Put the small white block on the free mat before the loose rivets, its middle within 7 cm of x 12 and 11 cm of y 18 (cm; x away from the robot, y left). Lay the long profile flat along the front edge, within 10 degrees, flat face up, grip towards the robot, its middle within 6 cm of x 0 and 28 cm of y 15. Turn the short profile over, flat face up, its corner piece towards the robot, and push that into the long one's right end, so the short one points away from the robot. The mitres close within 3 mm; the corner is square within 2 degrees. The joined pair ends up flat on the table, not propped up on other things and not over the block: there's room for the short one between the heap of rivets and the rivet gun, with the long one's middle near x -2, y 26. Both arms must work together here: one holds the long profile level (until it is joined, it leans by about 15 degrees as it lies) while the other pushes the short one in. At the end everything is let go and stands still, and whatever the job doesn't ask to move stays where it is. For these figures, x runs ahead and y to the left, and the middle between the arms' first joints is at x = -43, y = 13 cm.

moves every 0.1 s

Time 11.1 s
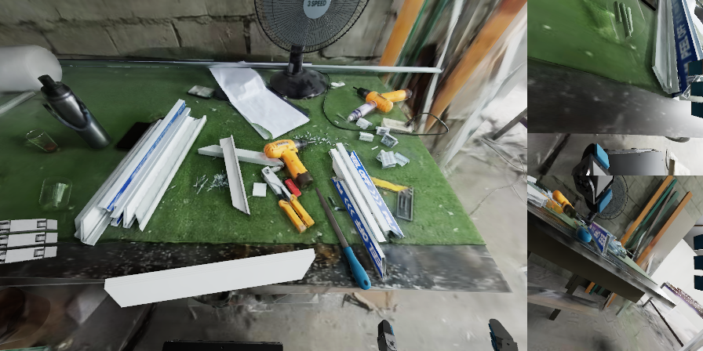C554 R573629248501536593400497503141e573644163 L332636280501595530574479564144e313629229

R499494502500499499460
R497488503500498498460
R492476507501494497483e502498492
R487467511501491495477e505498492
R473479516497485489500
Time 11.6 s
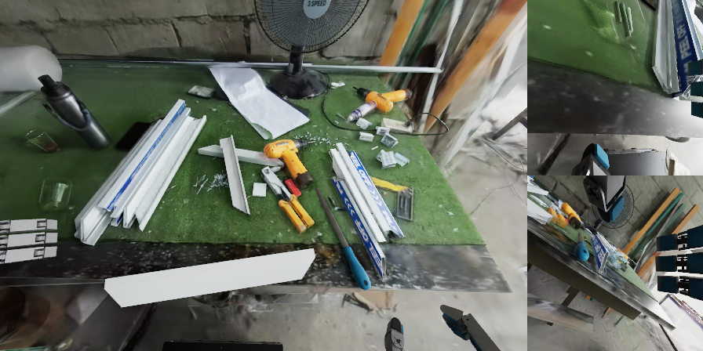C554 R567619252493538592401505490070e575643162 L332636280501595530574479564144e313629229

R457490523495478484500
R451497525493478484500
R450500525493479484500
R449500525492481487500
R449500525491484489500
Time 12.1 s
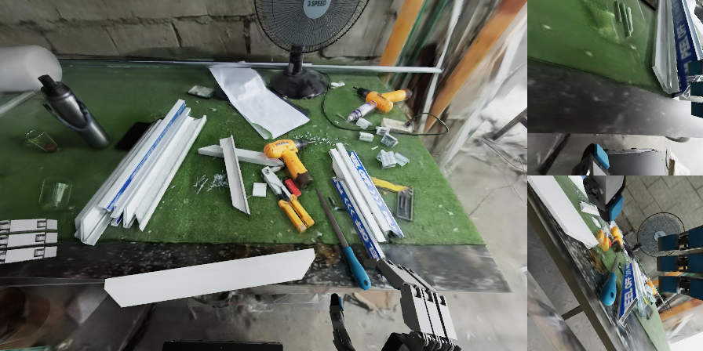C554 R541618267472556578416526451072e584642168 L332636280501595530574479564144e313629229

R447499522490485492500
R446498520489485494500
R445497516488483491500
R445497512487481488500
R449496508488480486500
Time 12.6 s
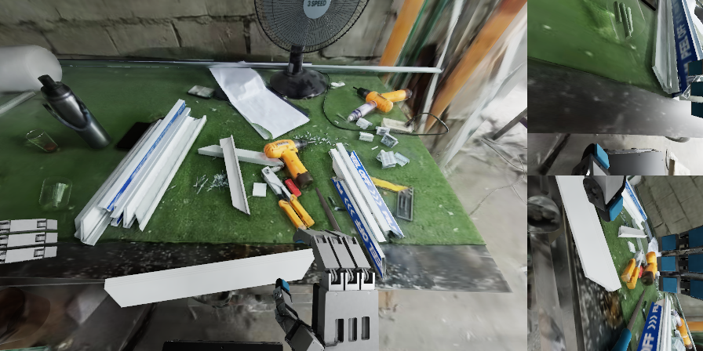C554 R511619276465579551442525422072e579644179 L332636280501595530574479564144e313629229

R453495505490479484500
R457495504491479484500
R459496503491479484500
R460502502491479483500e476498536
R460506501491479483500e486490554
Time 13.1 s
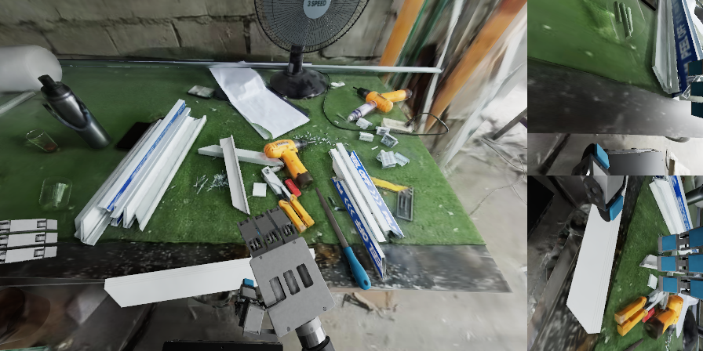C554 R489620279482596522486519403073e572644193 L332636280501595530574479564144e313629229

R470518497493483486500
R480529495495488488500
R490526497497493491500
R495516498499495494500
R498508499499498497500
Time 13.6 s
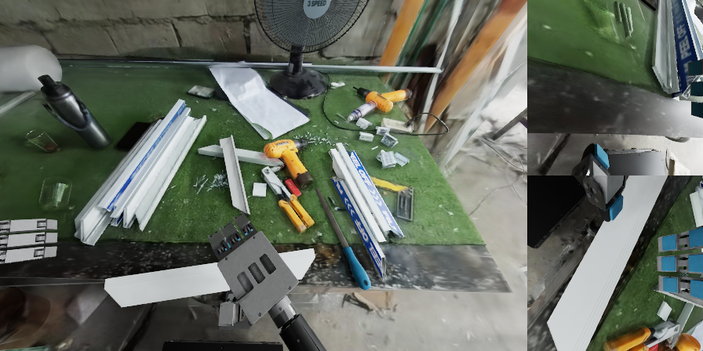C554 R481631277496599513505513401073e574640206 L332636280501595530574479564144e313629229

hold
hold
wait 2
R502506499501500500500
R503512498502501500500
R503521499
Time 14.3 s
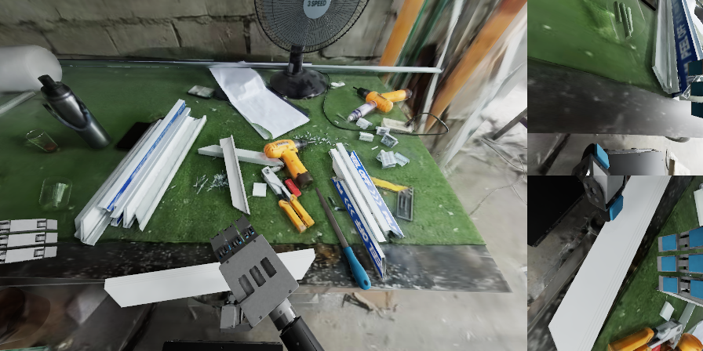C554 R482633277496599514505515401073e575641203 L332636280501595530574479564144e313629229

R501527499
R501523500
R501518500
R501511496503500500500
R501506491506500500500
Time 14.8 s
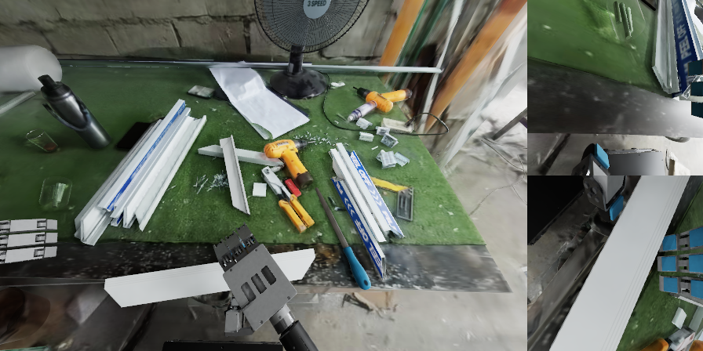C554 R482643275496598518505518402074e574644192 L332636280501595530574479564144e313629229

R501504494503500500500
R501502499
hold
hold
hold
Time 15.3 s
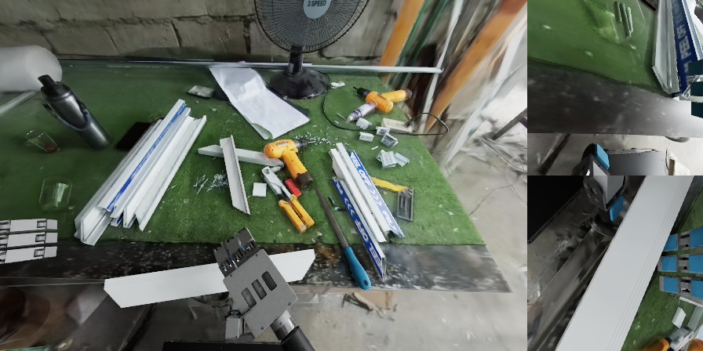C554 R482644274496598519505520402074e573645188 L332636280501595530574479564144e313629229

R500500500500500500460
R500500500500500500460
R500500500500500500495
R500500500500500500495
R500501500500500500495
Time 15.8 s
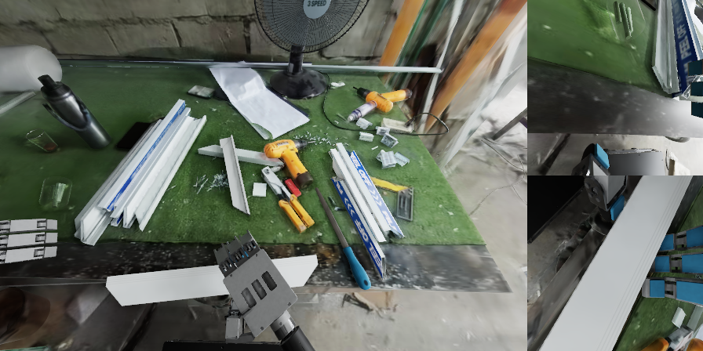C554 R482644274496598519505520402050e573645188 L332636280501595530574479564144e313629229

R500501500500500500505
hold
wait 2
R500498500
R500496500
R500493500
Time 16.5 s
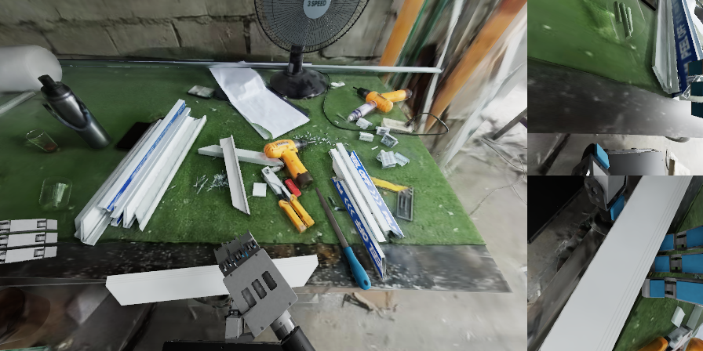C554 R482643274496598519505519402050e573645189 L332636280501595530574479564144e313629229

R500490500
R499490499
R499491499
R500495500
hold
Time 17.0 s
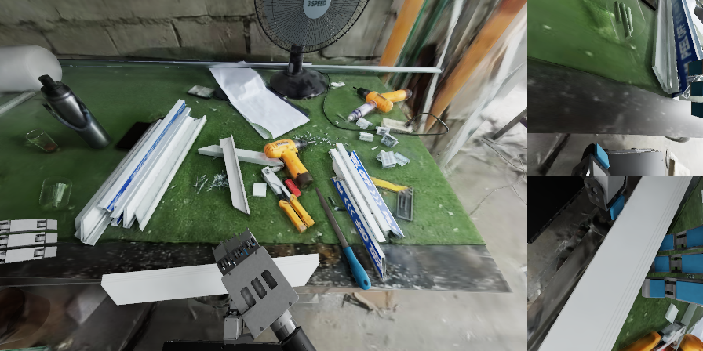C554 R482639274496598519505520402049e574644193 L332636280501595530574479564144e313629229

hold
hold
R499497500501499501500 L501494499500503499460
R498494501 L501488498500507498460
R497489502504498502500 L504473496500514497486
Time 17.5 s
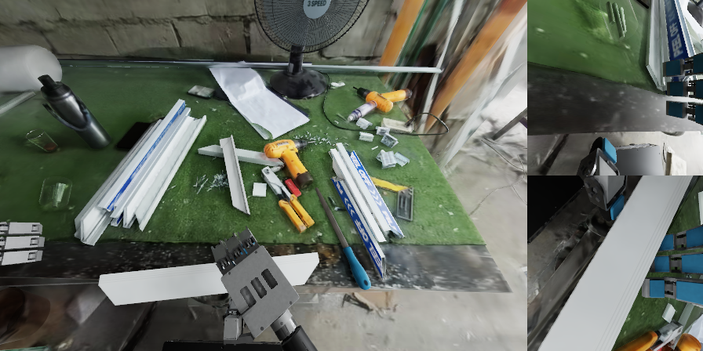C554 R482638275495598520506520402049e574644193 L333634280504595530577478561099e312627231

R495483502506496503500 L507460494500521496481e481466521
R494485505507493502500 L517458493501526497500e487462524
R490485506509490501500 L525462489502529499500
R489490507509489499500 L537470489504530500500
R487493507509487498500 L545479489505530501500
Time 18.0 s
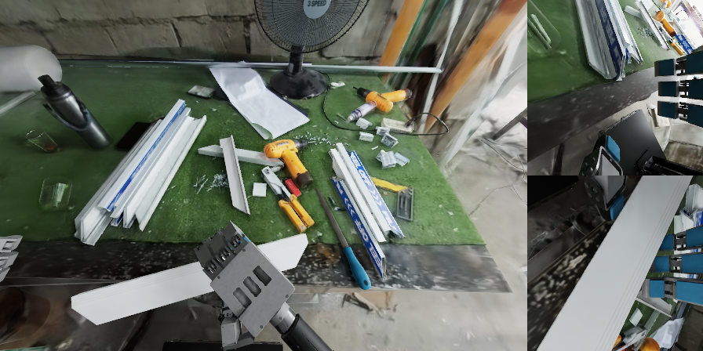C554 R476630277488593534523536410049e574643196 L347613274523594526596473511078e312608245

R487493507508486497500 L551485488506530502500
R487492507507486496500 L555487487507530503500
R487490506506486495500 L557491486506525504500
R487489505505486494500 L558495484505520505500
R487489505505486492500 L558501481505514505500e531498505
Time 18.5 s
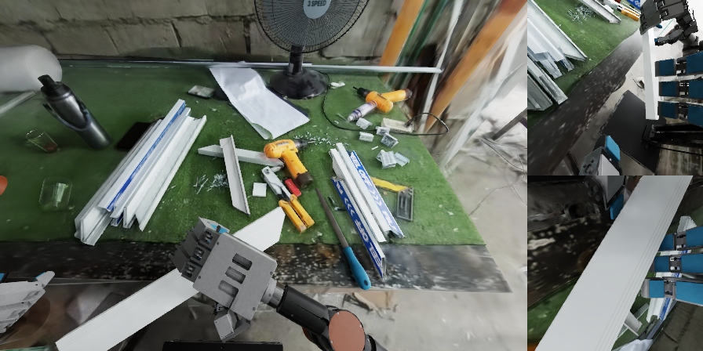C554 R468626279486590540550542424049e574637212 L377609266528593524592481465079e329598253

R488489505504486492500 L557506478505508506500e523504499
R489490506504486491500 L553512473504504508500
R489490506504487490500 L553515471504501507500
R490492506505489488500 L552515471506500506500
R490493506505489488500 L551514470506500506500
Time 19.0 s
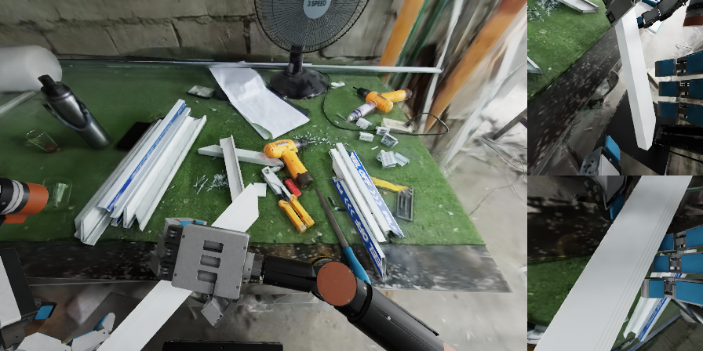C554 R462621281493590543574534442049e574620234 L406616251517593532592497460079e341604250

R490494507505490487500 L551513469507500506500
R490496507506491487500 L552512469508501505500
R492497507506492488500e479474518 L550518478509502504500
R492497506505493488500e477477514 L549525486510502504500
R493496505504494491500 L536529501509499504500
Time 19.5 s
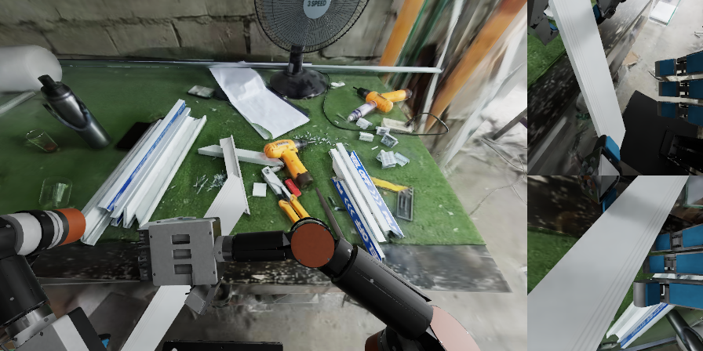C554 R458620285506586551588519457039e566605246 L432626241509588547591512461079e357606246

R495497504504495493505 L524531514508497503500
R497499503503497495500 L513523514505497502500
R498499502501499497500 L506514509503498501500
L502507505
Re496503499 Le496498502
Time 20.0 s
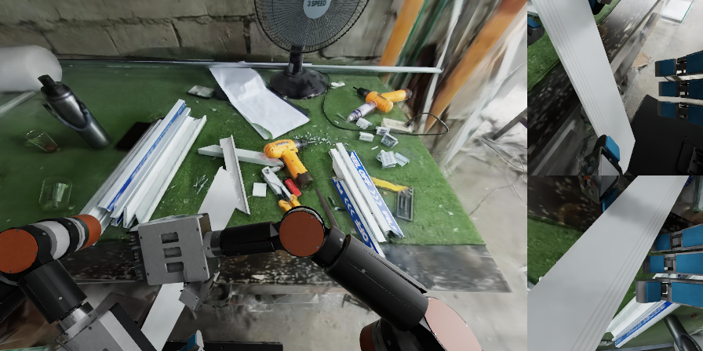C554 R457620286510584554591514461041e562599248 L438635245505584554592517465079e359607245

Re497504498 Le496497503
hold
hold
hold
hold
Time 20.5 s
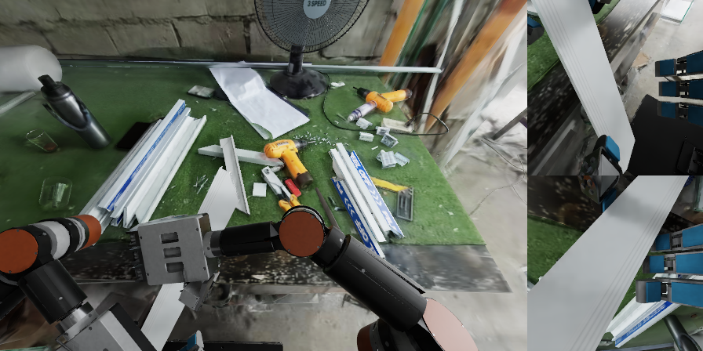C554 R457620286510584554591514461041e562600248 L438635246505584554592517465079e359606246

hold
hold
hold
L500504505502501501500
L499507510505503502500
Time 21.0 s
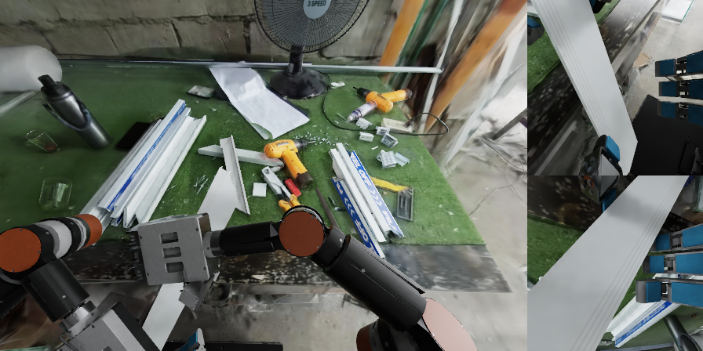C554 R457620286510584554591514461041e561600248 L438636247505583556592518464079e359605246

L498512515507505503500
L498516520509507504500
L498517521507505503500
L498517521505503502500
L499515516502501502500
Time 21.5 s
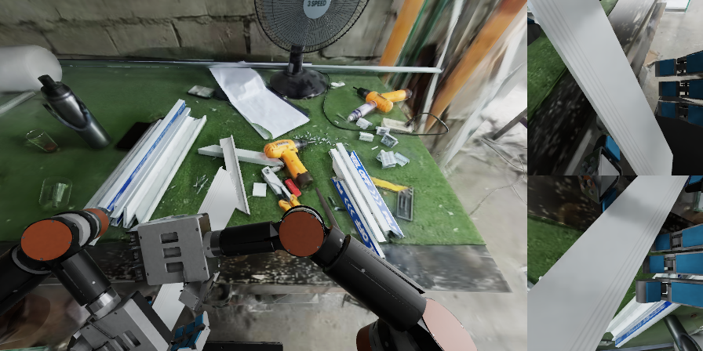C554 R457620286510584554591514461041e561600248 L437644257507576565587527459079e361601247

L499511510
L500505505
hold
hold
hold
L500499499
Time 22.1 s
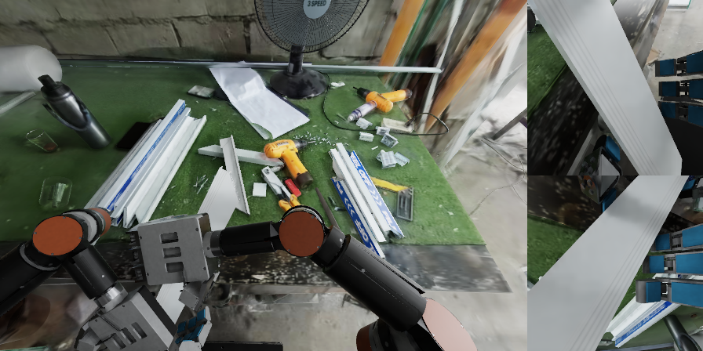C554 R457620286510584554591514461041e561600248 L437647259506576565587528459079e362600247

L500498498
hold
hold
hold
hold
L500500500500500500460
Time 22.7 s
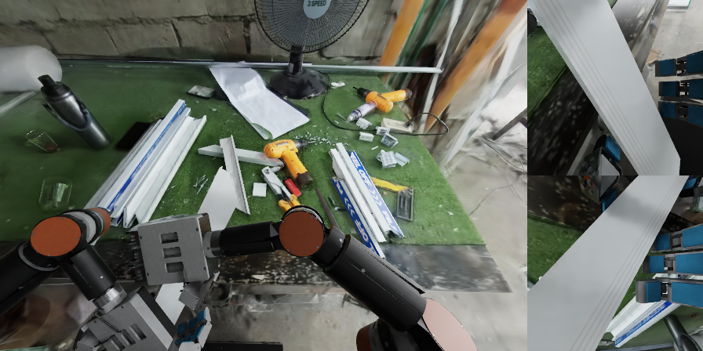C554 R457620286510584554591514461041e561600248 L437646259506576565587528459065e362600247

L500500500500500500460
L500500500500500500487
L500500500500500500488
L500500500500500500488
L500500500500500500488
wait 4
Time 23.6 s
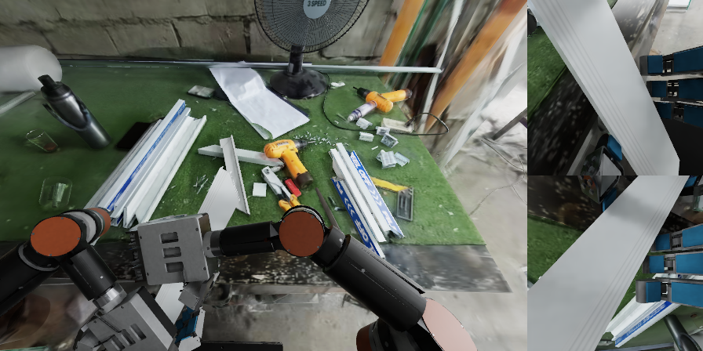C554 R457620286510584554591514461040e561600248 L437646259506576565587528459051e362600247

R500500499500500500540
R500500499500500500540
R500500500500500500540
R500500500500500500538 L500500500500500500492
R500500500500500500523
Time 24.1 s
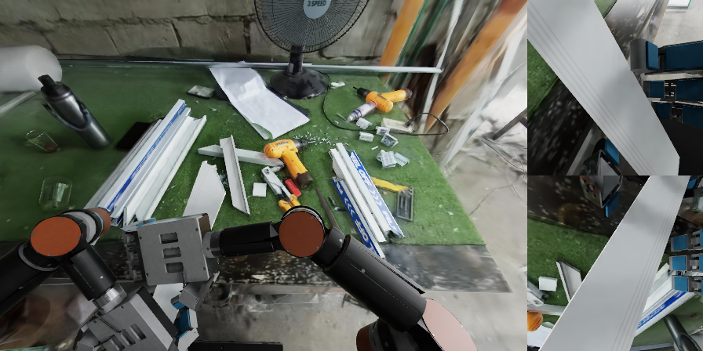C554 R457619286510584554591514461104e561600248 L437646259506576565587528459036e362600247

R500500500500500500506
hold
hold
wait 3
R501496498
R503492496
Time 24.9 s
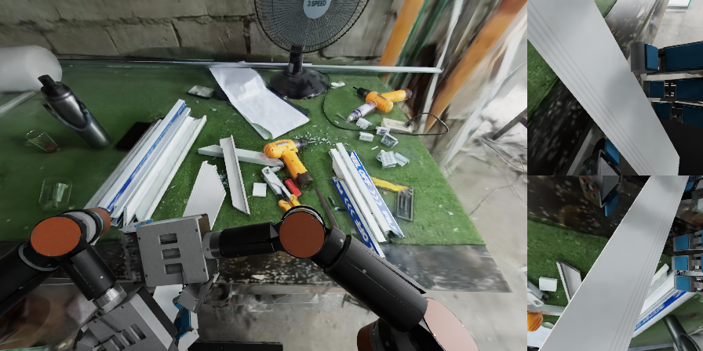C554 R457618285510584553591514461106e563600248 L437646259506576565587528459037e362600247

R511485491
R517479487
R529480491501501501500 L498498502500499499500
R539484495500501502500 L496497503499498499500
R532493508498508508500e526524487 L491493507498494497500
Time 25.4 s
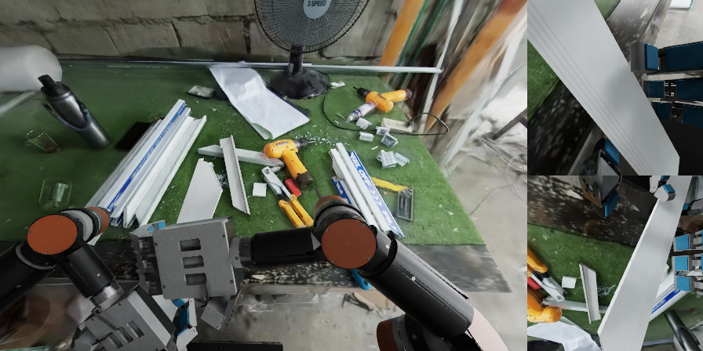C554 R470610281509584553589517458107e573601246 L436645260505576564589526462037e360601248

R521499520497515514500e518538479 L488489510497491496500
R513504522496516516500 L482485515496488495500
R510506523495516515500 L479482518495486494500
R509506523495516515500 L476480521494484493500
R508506523496516516500 L473477522493482492500
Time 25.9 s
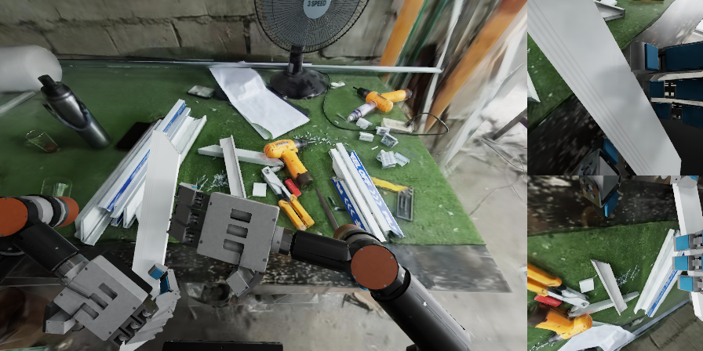C554 R477611294498589546564536433109e577620234 L425635269498582556598513485037e346605249

R508507522495516516500 L474478522493481492500
R508507522495516516500 L475480522494481492500
R507506523495516515500 L476481523494482492500
R506506522494516515500 L478483523493482492500
R506505524495517513500 L479484522493481492500e483512493
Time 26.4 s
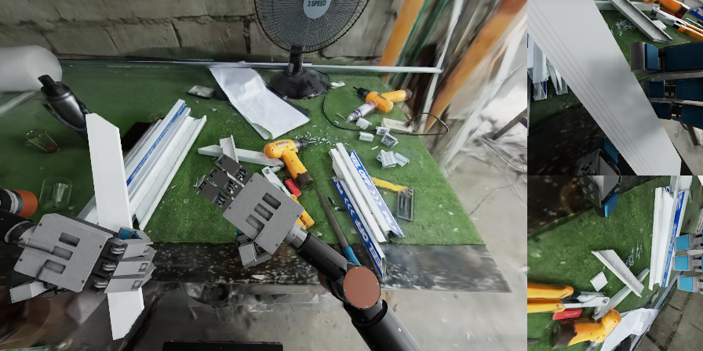C554 R482614307487590542528544415109e569634221 L413625281493590543598498519037e331609247

R506506526494519511500 L480484522494481492500
R504504527493519504500 L481485522494482492500
R500501526493517498500 L481486522493482492500
R503502518498511495500 L489492513496489496500
R501505512496507488500 L489492512496490496500
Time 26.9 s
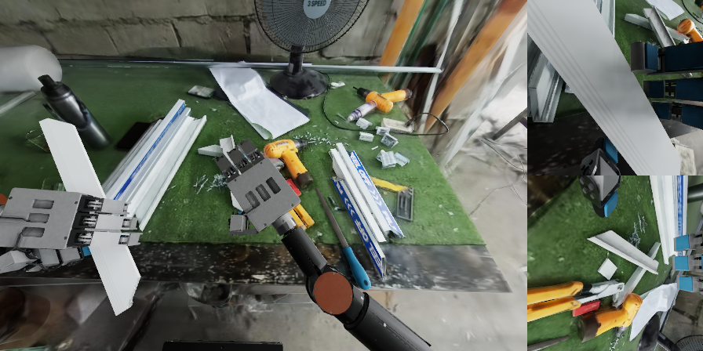C554 R484615319496593535501535406109e573625229 L404618291494595530587491548037e324614244

R497500513493508483500 L485487519494484493500
R495500512492507478500e490444545 L482486522494481492500
R494497510493505479500 L481487521494482492500
R492495509493504480500 L481487522493482493500
R493494510493505479500 L482486522493481493500
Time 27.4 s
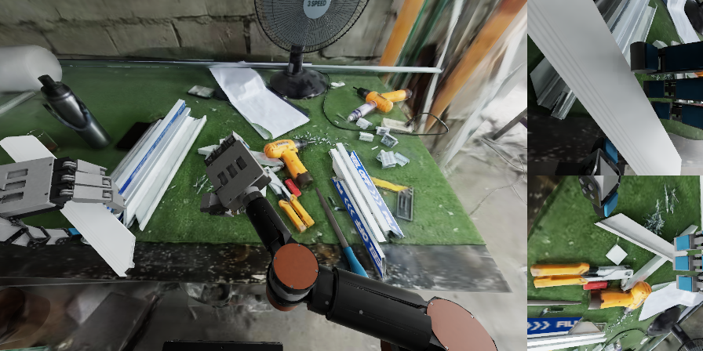C554 R483615326537591520500521402109e565600247 L395610303500599516564488576037e318617240

R493498513493505480500e439493499 L484487520494483493500
R488507512492504483500 L484489518495485494500
R492517516495503490500 L487491515496487495500
R494525517498501498500 L490493512497490496500e500504498
R501519514 L494495508498494497500e502503499
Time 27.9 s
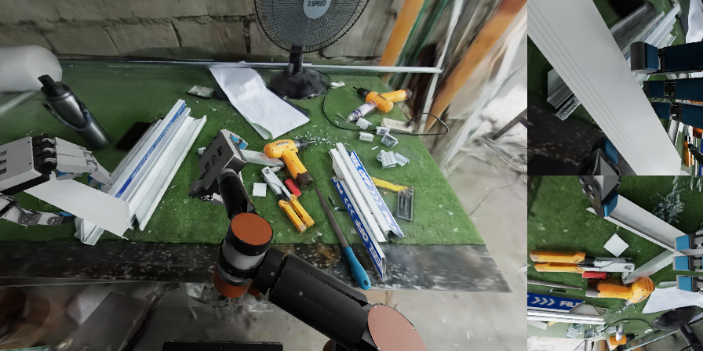C554 R480622335556582510498513401109e542598245 L389605311507599508543490590037e315618238

R501512508 L497496505499496498500
R500506504e502496502 L498499502
Re504496503
R502499501
hold
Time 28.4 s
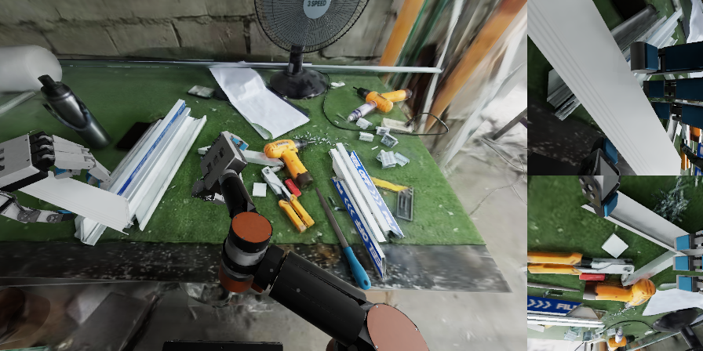C554 R480624336556582510498513401109e542598245 L388604312508599507540490591037e315618238

hold
hold
R500506499
R500513498
R500516499
R500516500e504503500
